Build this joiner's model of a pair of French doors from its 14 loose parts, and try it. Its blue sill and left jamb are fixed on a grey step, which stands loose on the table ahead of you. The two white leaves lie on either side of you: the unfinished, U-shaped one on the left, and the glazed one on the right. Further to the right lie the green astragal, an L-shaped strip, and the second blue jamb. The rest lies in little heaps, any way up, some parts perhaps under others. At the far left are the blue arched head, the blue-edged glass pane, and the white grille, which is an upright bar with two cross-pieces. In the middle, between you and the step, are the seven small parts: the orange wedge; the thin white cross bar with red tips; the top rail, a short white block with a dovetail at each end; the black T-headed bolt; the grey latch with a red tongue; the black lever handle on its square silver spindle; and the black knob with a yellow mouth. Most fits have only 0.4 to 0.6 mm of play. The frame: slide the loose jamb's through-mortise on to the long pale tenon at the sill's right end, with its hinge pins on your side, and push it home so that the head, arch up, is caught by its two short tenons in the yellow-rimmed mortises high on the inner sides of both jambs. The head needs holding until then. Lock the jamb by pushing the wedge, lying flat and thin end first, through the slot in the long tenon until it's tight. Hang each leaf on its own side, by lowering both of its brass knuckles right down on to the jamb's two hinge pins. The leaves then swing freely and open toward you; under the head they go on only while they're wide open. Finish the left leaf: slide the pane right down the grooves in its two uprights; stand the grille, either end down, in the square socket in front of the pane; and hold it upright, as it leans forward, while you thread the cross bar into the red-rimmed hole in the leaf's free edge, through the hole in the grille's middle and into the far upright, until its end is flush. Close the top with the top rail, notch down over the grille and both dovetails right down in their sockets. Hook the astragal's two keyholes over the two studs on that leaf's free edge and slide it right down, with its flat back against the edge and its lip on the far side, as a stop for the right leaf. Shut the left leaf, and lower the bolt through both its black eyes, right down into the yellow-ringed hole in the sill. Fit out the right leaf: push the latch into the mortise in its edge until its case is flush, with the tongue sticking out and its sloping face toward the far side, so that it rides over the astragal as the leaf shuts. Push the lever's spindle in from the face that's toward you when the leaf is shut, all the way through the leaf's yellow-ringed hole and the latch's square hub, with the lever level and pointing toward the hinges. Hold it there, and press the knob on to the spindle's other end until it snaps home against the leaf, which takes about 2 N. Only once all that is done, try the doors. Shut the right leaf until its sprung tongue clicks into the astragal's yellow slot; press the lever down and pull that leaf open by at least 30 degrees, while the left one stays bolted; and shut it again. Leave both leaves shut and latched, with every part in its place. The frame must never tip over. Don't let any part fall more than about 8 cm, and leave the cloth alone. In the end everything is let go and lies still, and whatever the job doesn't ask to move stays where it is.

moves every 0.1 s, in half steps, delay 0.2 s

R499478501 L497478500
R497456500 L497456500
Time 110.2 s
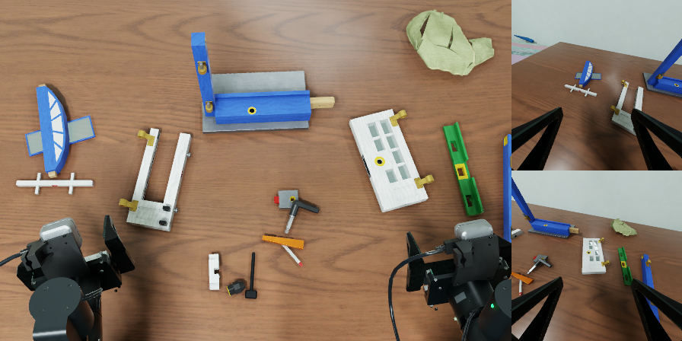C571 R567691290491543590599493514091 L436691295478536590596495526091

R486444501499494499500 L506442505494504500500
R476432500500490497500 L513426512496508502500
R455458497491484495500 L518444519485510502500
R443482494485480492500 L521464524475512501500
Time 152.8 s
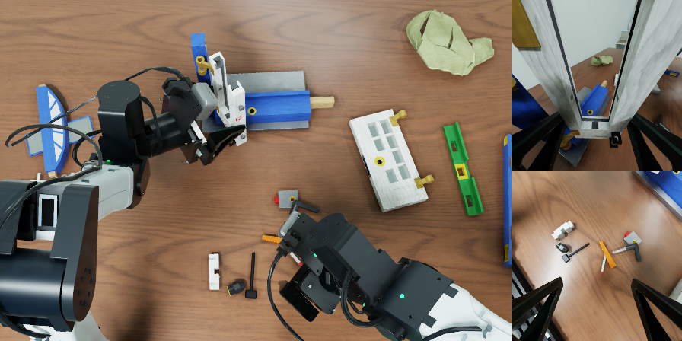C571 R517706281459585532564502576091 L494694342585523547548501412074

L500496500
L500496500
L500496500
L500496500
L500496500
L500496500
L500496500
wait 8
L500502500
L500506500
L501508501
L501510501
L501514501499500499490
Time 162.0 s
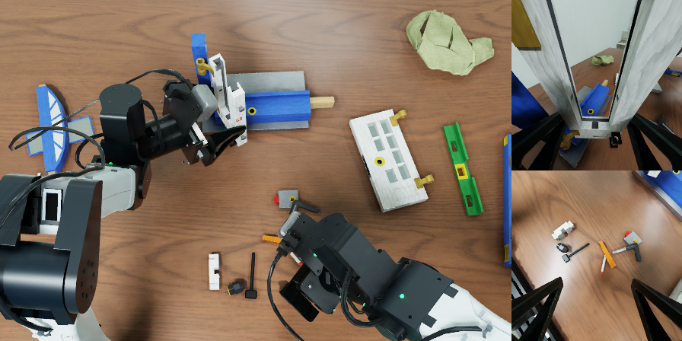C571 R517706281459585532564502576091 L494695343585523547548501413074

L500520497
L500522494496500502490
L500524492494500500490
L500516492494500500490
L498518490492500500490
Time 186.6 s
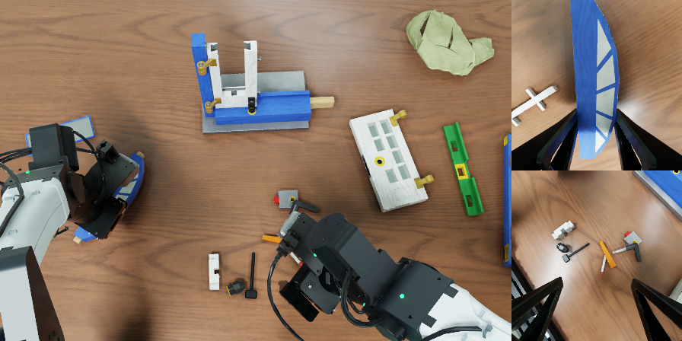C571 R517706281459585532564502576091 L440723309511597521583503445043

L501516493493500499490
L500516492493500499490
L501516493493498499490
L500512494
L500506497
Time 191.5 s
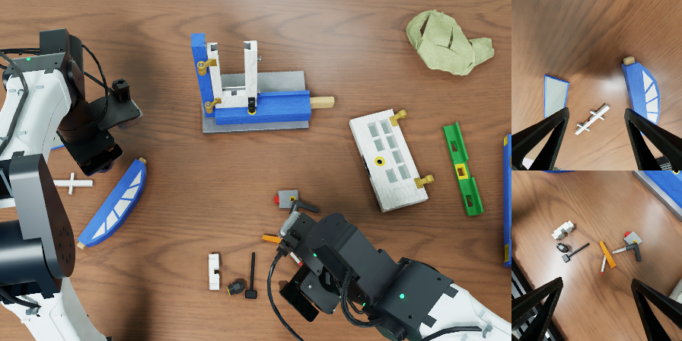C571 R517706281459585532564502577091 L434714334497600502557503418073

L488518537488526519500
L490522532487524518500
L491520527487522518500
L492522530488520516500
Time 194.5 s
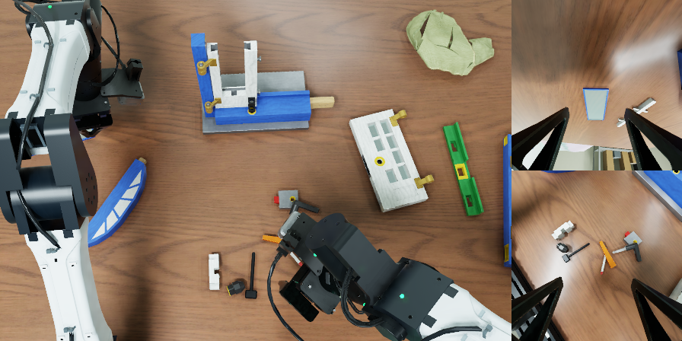C571 R517706281459585532564502577091 L428717350478597494529500404073

L494522495
L496522499500500497500
L497522497
L495524493
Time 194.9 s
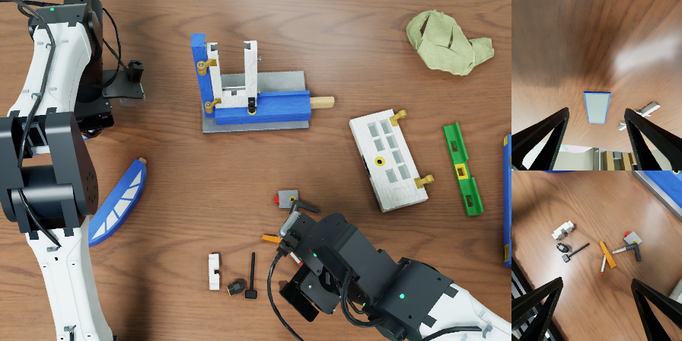C571 R517706281459585532564502577091 L428719351478597494529501404073

L495524490
L497522492
L497518492
L497514492
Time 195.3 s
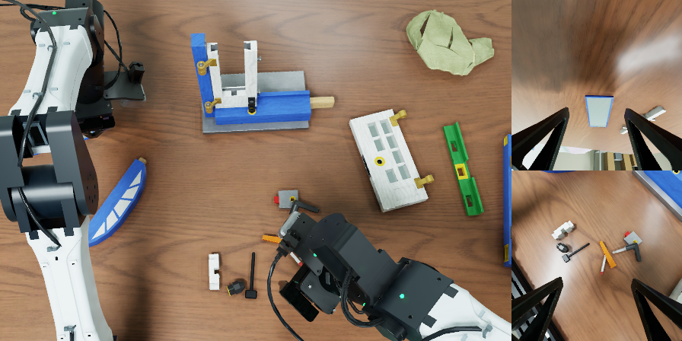C571 R517706281459585532564502577091 L428721352478597495529502404073

L498512493
L498510493
L497506494
L496504496
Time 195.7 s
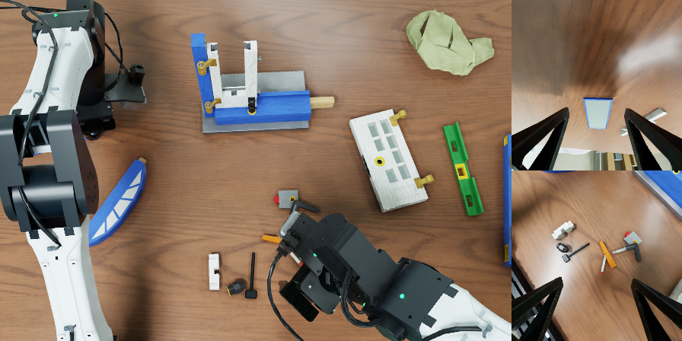C571 R517706281459585532564502577091 L428722351478597495529501404073

L497504497
hold
hold
hold
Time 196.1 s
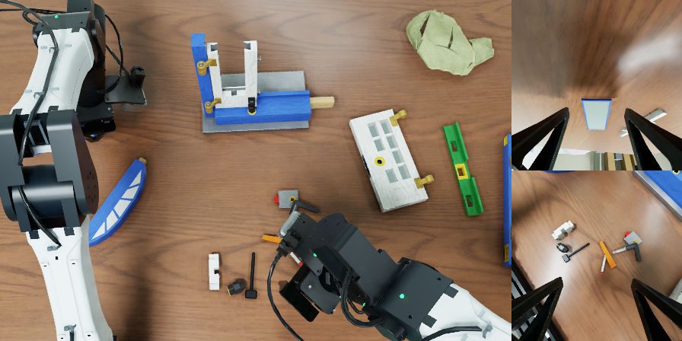C571 R517706281459585532564502577091 L428723351478597494528501404073

hold
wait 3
L500504500
L497508500
L497512500
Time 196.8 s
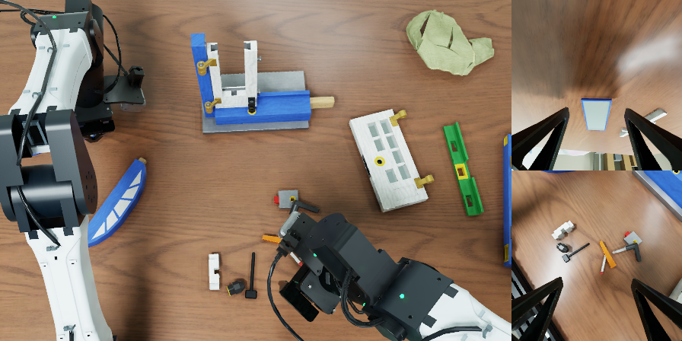C571 R517706281459585532564502577091 L428723351479598494529500404073

L496516499
L496516499
L497516497
L497514497
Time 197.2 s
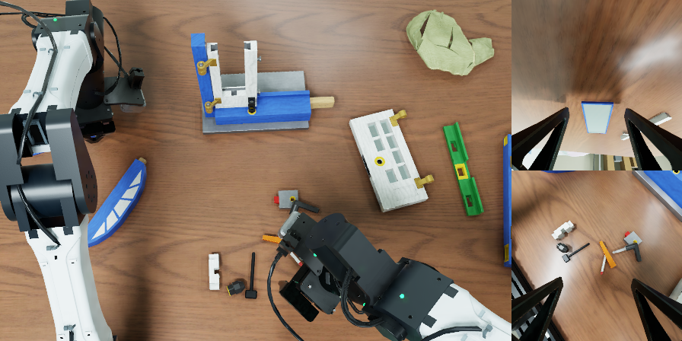C571 R517706281459585532564502577091 L428725351479598494529501404073

L499510499
L497506500
hold
hold
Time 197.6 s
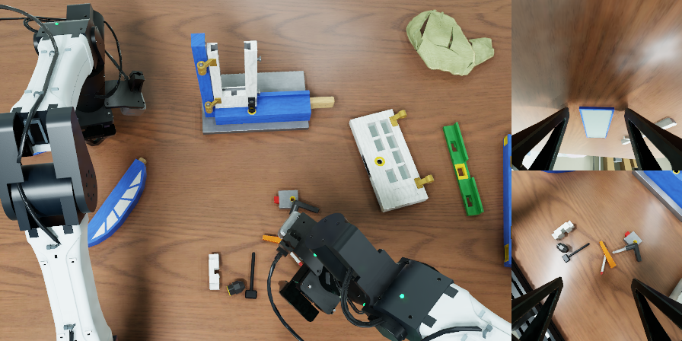C571 R517706281459585532564502577091 L427727350479598494529500404073

hold
hold
L499500501500500503460
L499500501500500503460
L499498501500500503460
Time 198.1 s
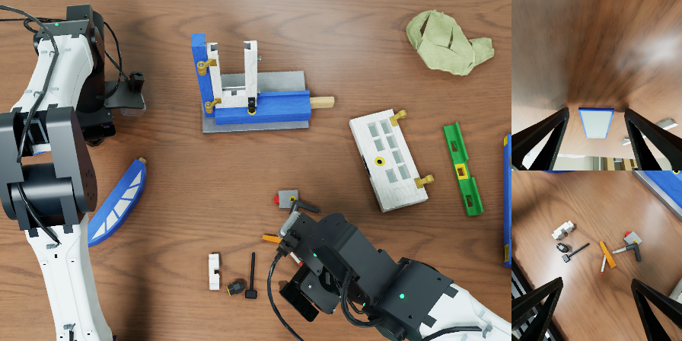C571 R517706281459585532564502577091 L427728350479598494529500404064

L499498501500500503460
L500498500501500501460
L501498501500500500460
L509470505504500501490
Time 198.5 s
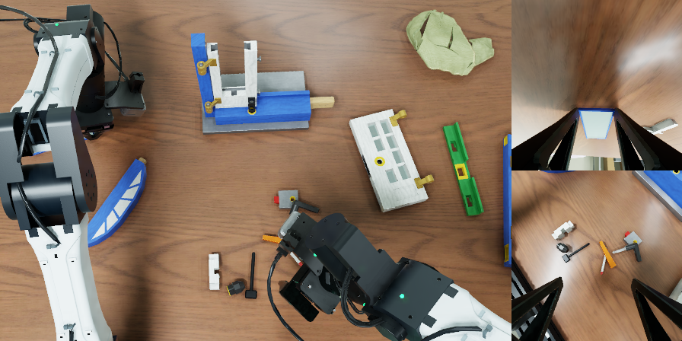C571 R517706281459585532564502577091 L427728350479598494529500404046

L516442509507502501490
L520426513510502501490
L521412516513502501490
L523416513520498502490
L526426502521496500490
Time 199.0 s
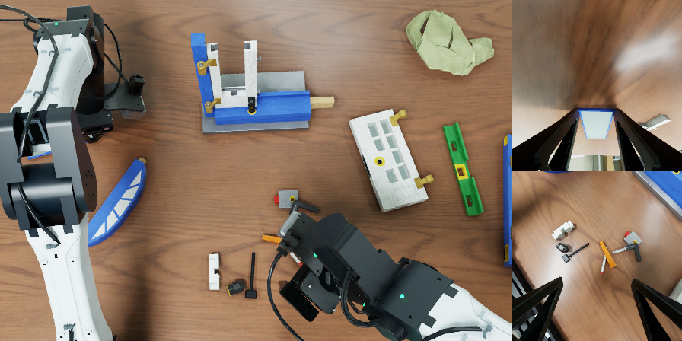C571 R517706281459585532564502577091 L427727348479597490529497404046

L524432492527492500490
L522444488530490500490
L521448489530488500490
L521446489530488500490
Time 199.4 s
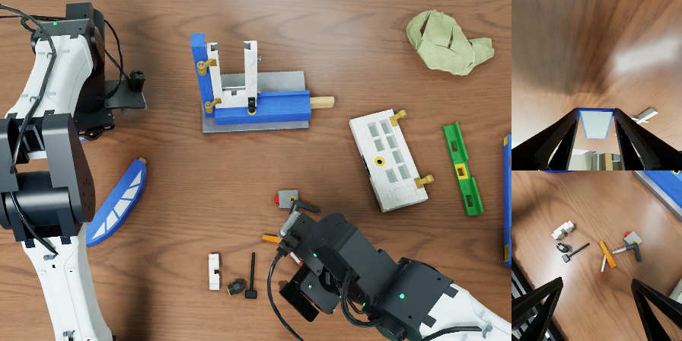C571 R517706281459585532564502577091 L429722347478598497531504405046

L518448495531486501490
L514450496531486501490
L513452498528486501490
L513454498528488501490
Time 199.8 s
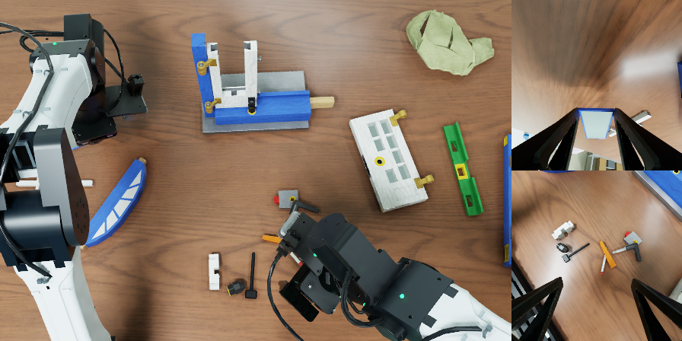C571 R517706281459585532564502577091 L430720345478597508536516408046

L511454499528488501490
L510452501528488501490
L511450499528488501490
L514450496528488501490
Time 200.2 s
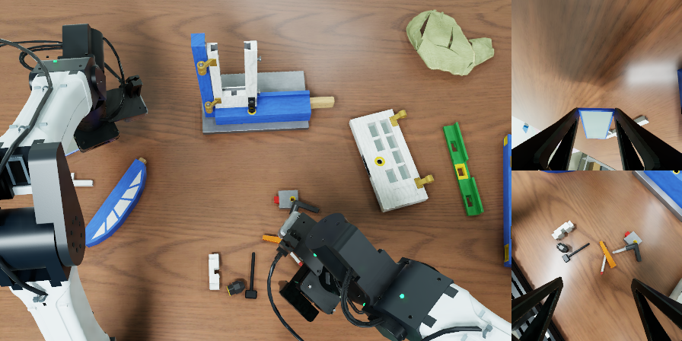C571 R517706281459585532564502577091 L430718345477596518542526413046

L511452497521490503490
L510456501516494503490
L506462505513496504490
L506464505511498502490
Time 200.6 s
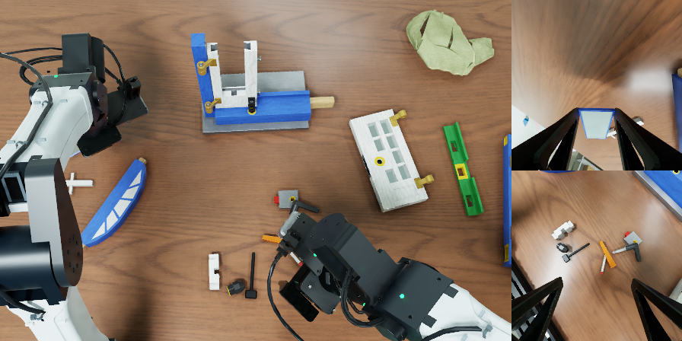C571 R517706281459585532564502577091 L431717343476594525546533418046

L506462505510498504490
L507462507510498504490
L505466507510500504490
L503480503506500503490
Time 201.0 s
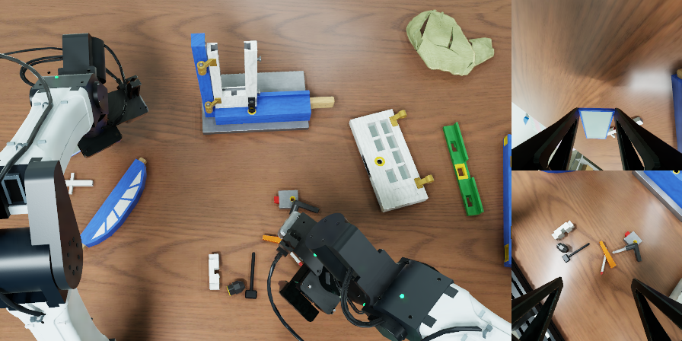C571 R517706281459585532564502577091 L431715344475593526547535419046

L499494499
hold
hold
hold
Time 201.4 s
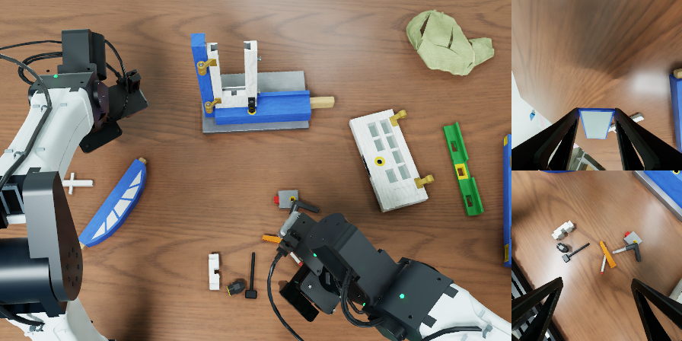C571 R517706281459585532564502577091 L432712344474592529547539420046

hold
L503482500511498499490
L506464500521494500490
L508458494524492500490
L511462494524490500490
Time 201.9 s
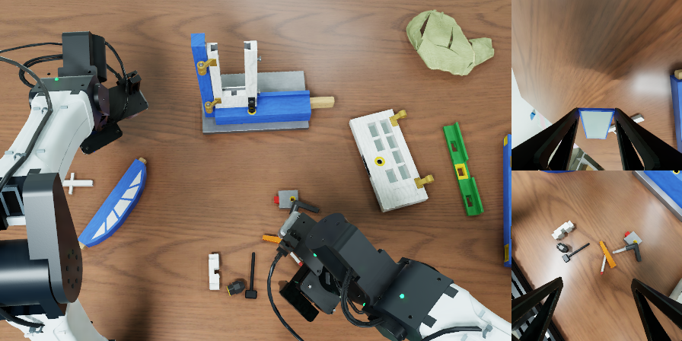C571 R517706281459585532564502577091 L432711344474591532547541422046

L519470491521488498490
L528470490520488496490
L538458494524486495490
L545444498528484493490
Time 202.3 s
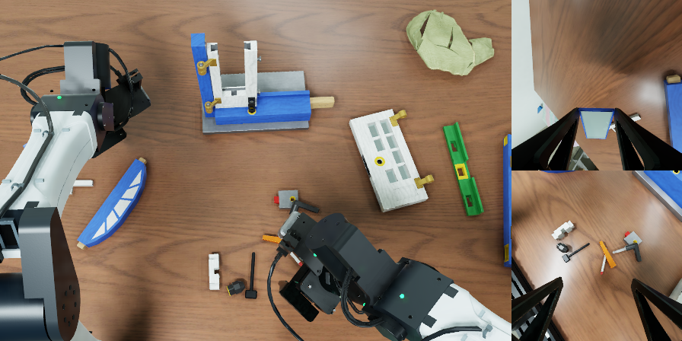C571 R517706281459585532564502577091 L435705343472586543550551430046

L548440498529484491490
L547442499529484491490
L541450497528484490490
L538454497525484490490
